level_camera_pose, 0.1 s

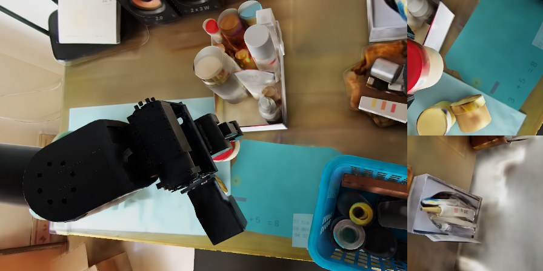R 153 528 172, -19 56 81, 97 0 23, 107. L -183 551 54, -6 99 10, -90 -1 -43, 62. Camera 691, -34 93 11, 94 35 0
R538632293481556581597500523107 L454638263494599510410499457062

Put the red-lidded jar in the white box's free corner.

L457639265495599510410500457021
